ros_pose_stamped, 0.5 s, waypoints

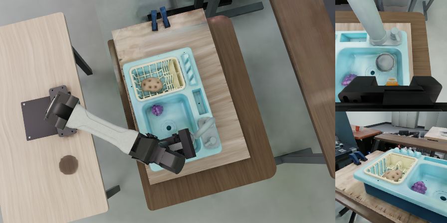R 359 -260 116, 49 1 -87, 1 -100 0, 26. Camera 343 -289 1224, 5 15 -99, 97 -26 1
pose: {position: {x: 0.3587, y: -0.2600, z: 0.1161}, orientation: {x: -0.967, y: -0.003, z: -0.253, w: 0.003}}
gripper: {position: 0.0256}

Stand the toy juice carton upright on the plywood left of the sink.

pose: {position: {x: 0.3565, y: -0.2580, z: 0.1732}, orientation: {x: -0.967, y: -0.003, z: -0.254, w: 0.006}}
gripper: {position: 0.0000}
